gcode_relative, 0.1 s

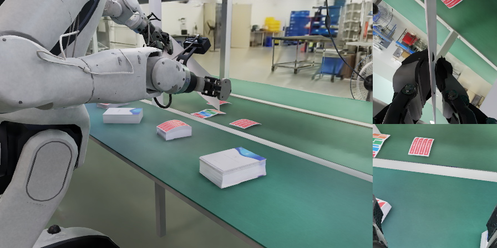R 351 -233 196, 95 17 -27, 17 -99 -1, 120. L 510 183 265, 74 -15 -66, -33 76 -55, 2. Camera -267 -864 370, 60 73 -31, 77 -64 0

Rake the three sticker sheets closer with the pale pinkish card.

T2 G91 G1 X3.4 Y-2.9 Z18.6 A-0.4 B-0.5 C-1.2 S0.0
